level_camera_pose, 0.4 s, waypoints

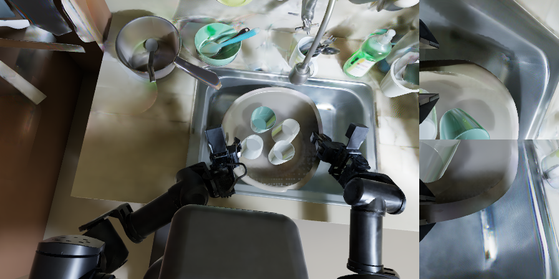R 397 920 266, -16 68 72, 97 26 -3, 21. L 71 884 231, 11 74 66, 96 -26 13, 56. Camera 985, 2 96 27, 100 -2 0
R599730316484568572597526497021 L518721308511574566596474513056

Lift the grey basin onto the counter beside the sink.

R599730316484568572597526497000 L519724311511574566596474513056
